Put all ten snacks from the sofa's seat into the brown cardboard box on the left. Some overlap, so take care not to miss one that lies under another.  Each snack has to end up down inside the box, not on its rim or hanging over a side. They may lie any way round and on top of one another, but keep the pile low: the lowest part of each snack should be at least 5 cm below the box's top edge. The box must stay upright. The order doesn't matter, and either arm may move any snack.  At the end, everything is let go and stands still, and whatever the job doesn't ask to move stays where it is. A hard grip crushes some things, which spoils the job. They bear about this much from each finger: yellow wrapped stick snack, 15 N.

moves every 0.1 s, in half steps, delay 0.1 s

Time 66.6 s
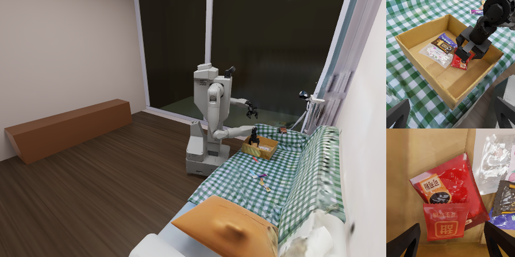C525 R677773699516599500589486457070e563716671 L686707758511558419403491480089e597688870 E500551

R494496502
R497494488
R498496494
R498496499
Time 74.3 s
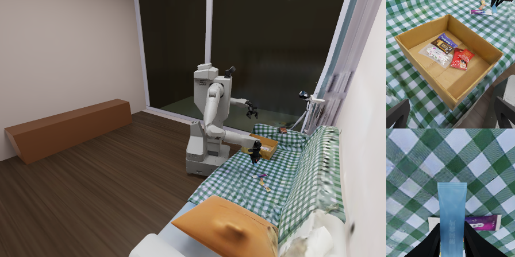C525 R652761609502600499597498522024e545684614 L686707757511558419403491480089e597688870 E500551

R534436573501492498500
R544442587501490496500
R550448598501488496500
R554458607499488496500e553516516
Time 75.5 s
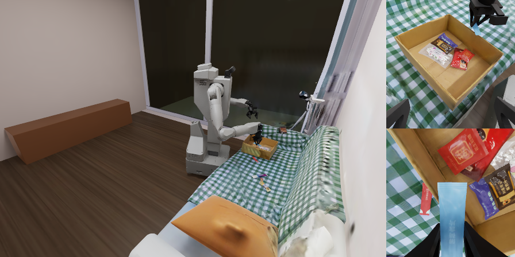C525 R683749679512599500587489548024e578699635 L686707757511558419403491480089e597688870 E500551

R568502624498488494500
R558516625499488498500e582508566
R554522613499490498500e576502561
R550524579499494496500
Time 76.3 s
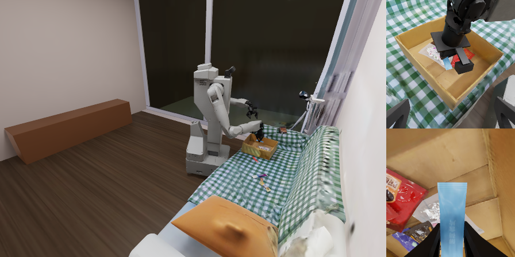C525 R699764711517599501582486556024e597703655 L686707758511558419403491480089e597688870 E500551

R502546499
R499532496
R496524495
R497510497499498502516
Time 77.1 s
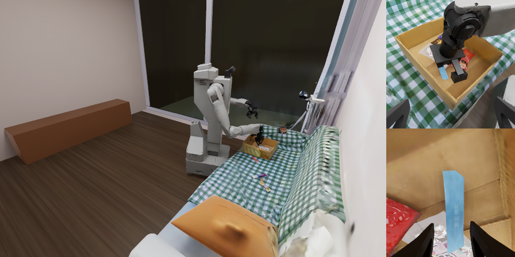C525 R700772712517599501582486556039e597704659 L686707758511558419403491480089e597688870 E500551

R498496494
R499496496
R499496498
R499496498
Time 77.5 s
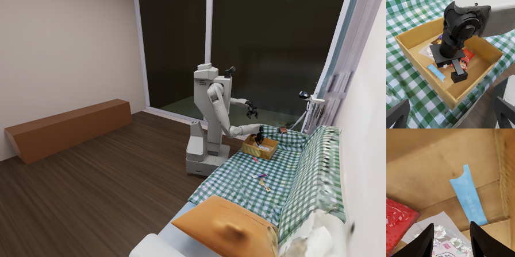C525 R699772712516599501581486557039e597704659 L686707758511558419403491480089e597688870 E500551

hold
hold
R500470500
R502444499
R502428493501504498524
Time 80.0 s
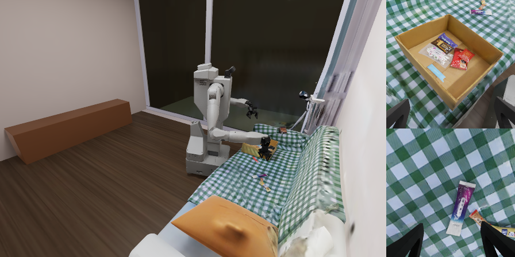C525 R670753598513599502537497407062e560698630 L686707758511558419403491480089e597688870 E500551

R478566448506524505500
R487560468503514503500e523526543
R494556485501508502500e526526547
R504544507
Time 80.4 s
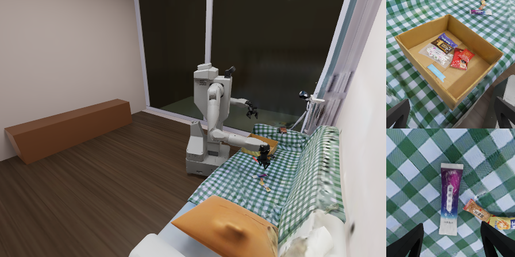C525 R665764590510599501527499404062e563701634 L686707758511558419403491480089e597688870 E500551

R506530515
R505510503
R504498499e508504512
R503496495e507504510
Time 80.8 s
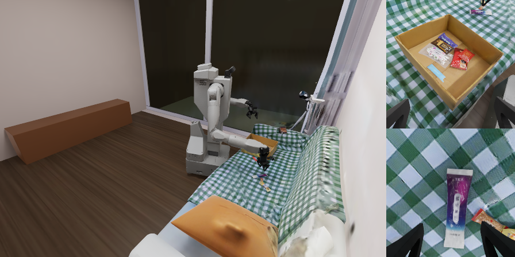C525 R667768593511599503528500404062e565704639 L686707758511558419403491480089e597688870 E500551

R501498498
R502502506
R502502506
hold
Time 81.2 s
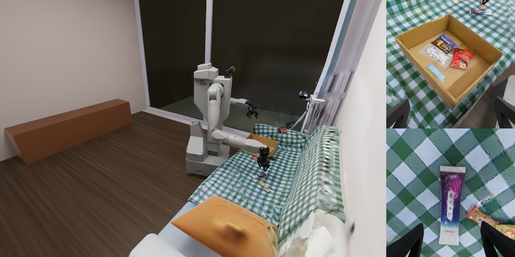C525 R667768592511599502528499404062e566704640 L686707758511558419403491480089e597688870 E500551

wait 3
R504528499501502498500
R506558498501506496500
R506572507503508495500
R508570512505508496500
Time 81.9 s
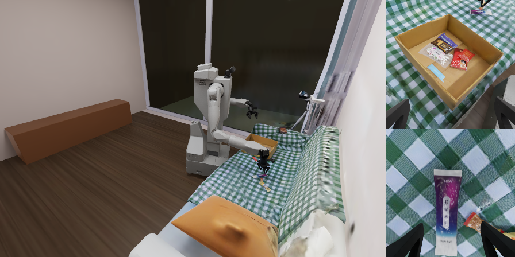C525 R667777591513599501525498403062e569706643 L686707758511558419403491480089e597688870 E500551

R507552510504504499500e533512540
R509532504e532506530
R511520503
R510516505
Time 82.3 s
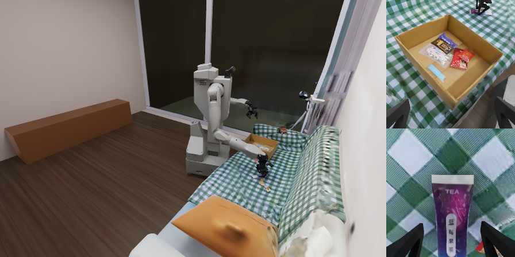C525 R668786592514599503523500403062e573708649 L686707758511558419403491480089e597688870 E500551

R504512499499502498495
R502510499500502500495
R499506498500500500490
R499504498498500501490
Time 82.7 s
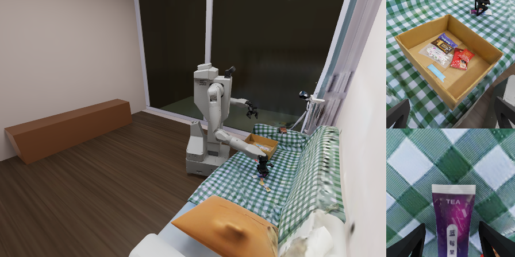C525 R670787592515599504523500403052e575708650 L686707757511558419403491480089e597688870 E500551

R498502499498500501490e505502511
R498502499498500501490e505502509
R501502502498500501490
R499500498498500501490
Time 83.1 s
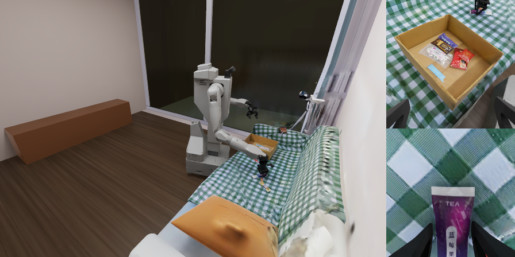C525 R670787592515599504523500403037e576708651 L686707757511558419403491480089e597688870 E500551

R499500496498500501490
R496502495498500501490
R496502495498500501495
R497500497498500501495
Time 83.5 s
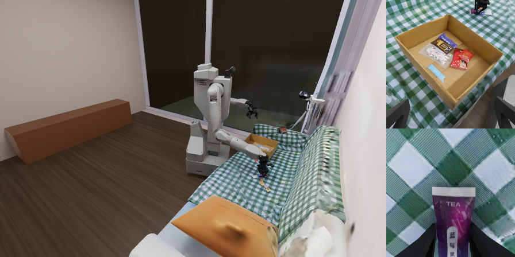C525 R670787592515599504523500403035e576708651 L686707757511558419403491480089e597688870 E500551

R497500497498500501495
R499500496498500501505
R499500496
R499472496
R498444499
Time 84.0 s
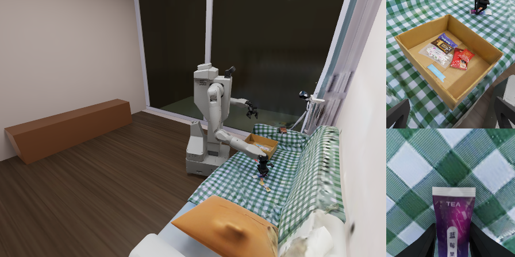C525 R670786593514599503523500403035e574708650 L686707757511558419403491480089e597688870 E500551

R498412507502494499500
R501390504501488498500
R502384506498484499500e467492474
R503388516496480499500e472490477
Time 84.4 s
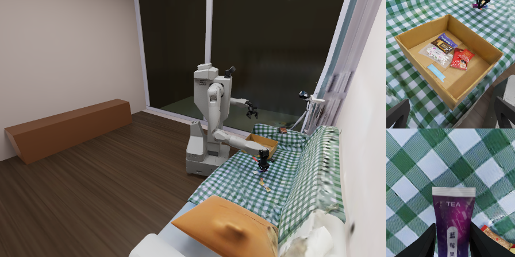C525 R669769593514599503531498405035e569707647 L686707757511558419403491480089e597688870 E500551

R509398537499478496500
R509406552501476498500
R509418558497474497500
R511422559494472493500
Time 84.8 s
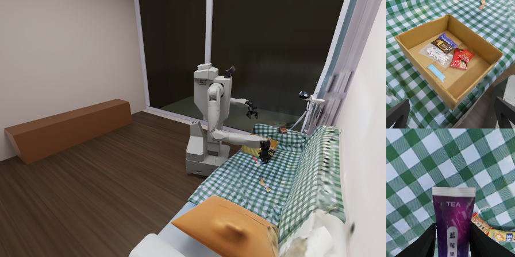C525 R672752602516599503545495411035e565706642 L686707757511558419403491480089e597688870 E500551

R511428567491472490500
R512436576490470488500
R514446592491466490500
R515452600491466490500
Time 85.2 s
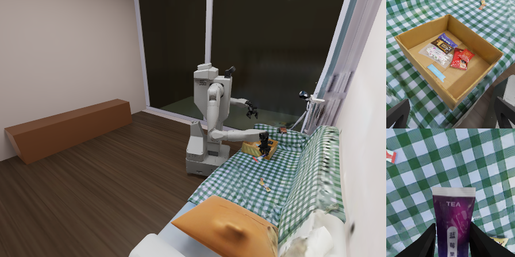C525 R676740615523597499562484423035e561706641 L686707757511558419403491480089e597688870 E500551

R518456611491462492500
R520460617492458494500e498490486
R523468629493456496500e511486480
R528466625493454496500
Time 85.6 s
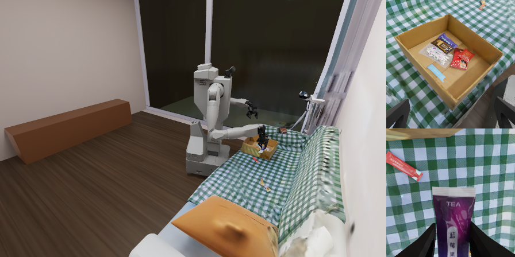C525 R680736643527596500583477450035e561706642 L686707758511558419403491480089e597688870 E500551

R533468626494454495500
R533476634495454497500
R532482638494456500500e558486491
R533482647496458501500e569484494
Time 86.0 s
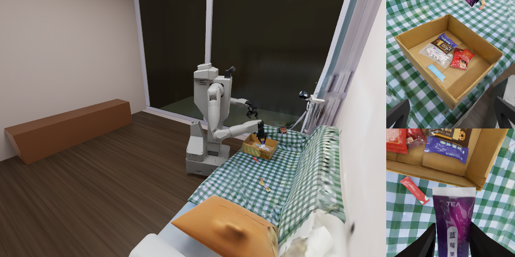C525 R686735666528596503594474476035e568705641 L686707758511558419403491480089e597688870 E500551

R531480620496466501500
R532482595498474501500
R521514577498478509500
R511542574499480517500e556490515
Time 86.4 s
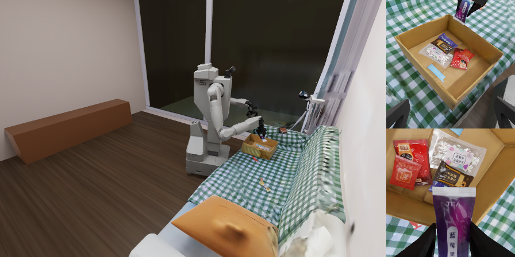C525 R692737689524597507597476499035e580704645 L686707758511558419403491480089e597688870 E500551

R508574556499484517500e543492512
R509588537498486513500
R510594512498496507500
R498600513500500506500
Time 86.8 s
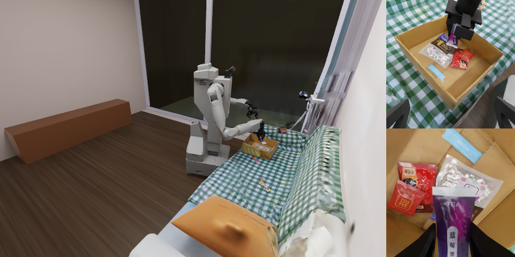C525 R695753695518598507598481507035e585705649 L686707758511558419403491480089e597688870 E500551

R490580509
R486560515502498506500
R492534507
R495520506
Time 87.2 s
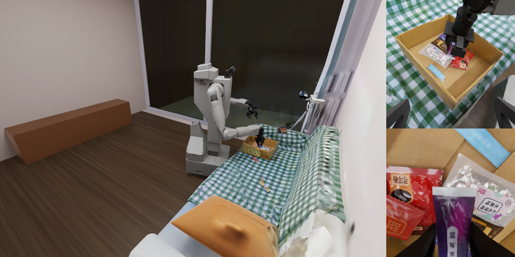C525 R693768696516598507598483507035e584707652 L686707758511558419403491480089e597688870 E500551

R497506505501500502516
R495500504501500502516
R495494504501500502510
R495492504
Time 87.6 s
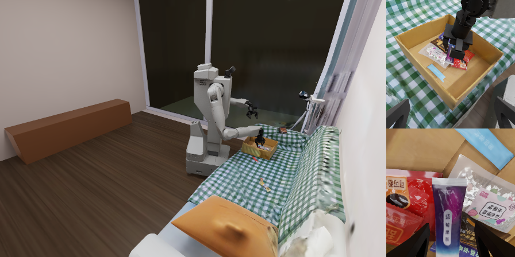C525 R694769696517598507598483507049e584707653 L686707758511558419403491480089e597688870 E500551

R495492504
R495494504
R496496501
R498496501e504494493
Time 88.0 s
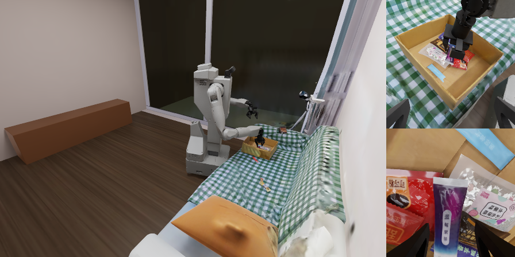C525 R693769695516598507598483507049e584707653 L686707758511558419403491480089e597688870 E500551

R499496502
hold
R504494499
R503494497
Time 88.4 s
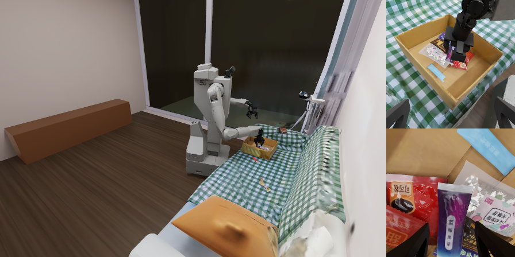C525 R693770697515599507598484508049e584707653 L686707758511558419403491480089e597688870 E500551

R502496499
hold
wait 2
R500472500
R500444500
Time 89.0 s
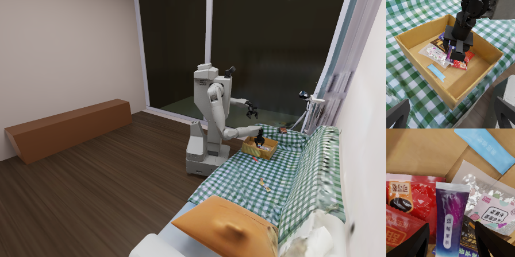C525 R692769697515599507599485507049e585706652 L686707758511558419403491480089e597688870 E500551

R501422489504498501500
R498414473507496502500
R492428444511496503500
R483442428513494502500
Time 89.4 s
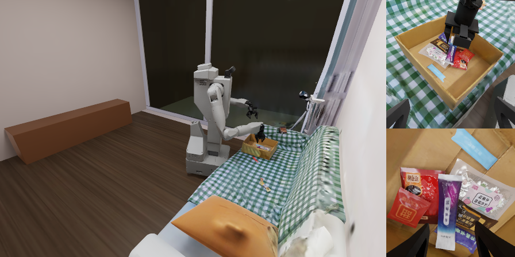C525 R692752694513598514599485508049e584704646 L686707758511558419403491480089e597688870 E500551

R470464398518492499500e449466419
R457482383521490494500e428462411
R448500359522490491500e409460410
R444510345522490491500
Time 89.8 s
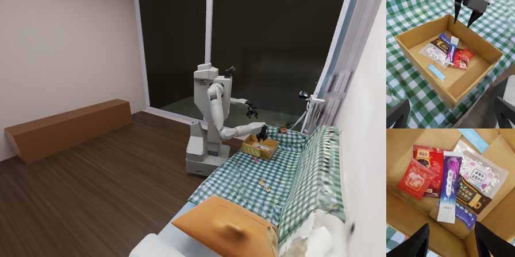C525 R688745675517594531597479512049e575698633 L686707758511558419403491480089e597688870 E500551

R449526361519490492500
R451542383513492496500
R460554414512492507500
R468560441513490517500
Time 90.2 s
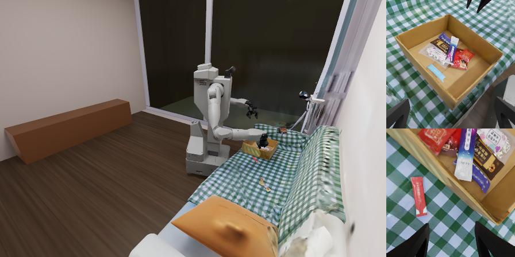C525 R679750650518589543595474515049e565692623 L686707758511558419403491480089e597688870 E500551

R480560460521488536500
R492552471527484548500
R513544488520490532500
R518542497510494514500e562494513
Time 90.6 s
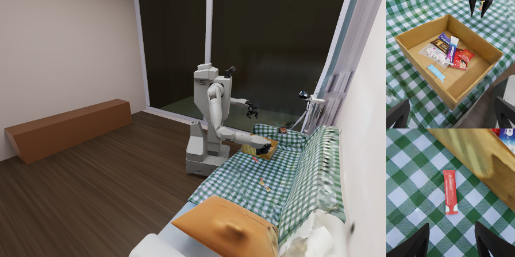C525 R675763643490582556598498521049e574692625 L686707757511558419402491480089e597688870 E500551

R507534502505498503500e529488498
R499526498
R501510489
R500504494
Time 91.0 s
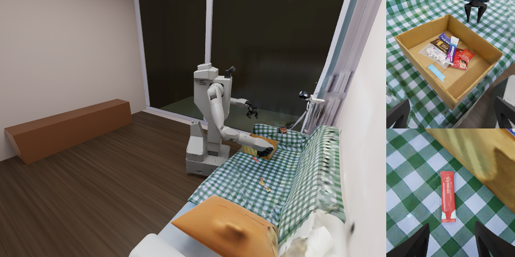C525 R675768645488581558598498522049e579692626 L686707758511558419403491480089e597688870 E500551

hold
hold
hold
hold
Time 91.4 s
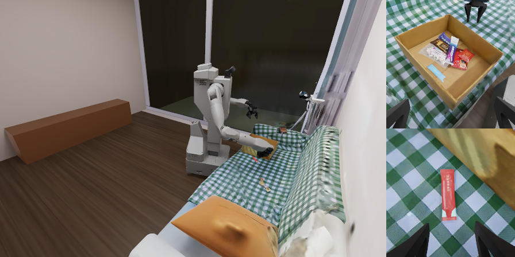C525 R676768645489581558598498522049e580692626 L686707758511558419403491480089e597688870 E500551

hold
R495524506498498501500
R491548513
R485566525499496502500
R486570544
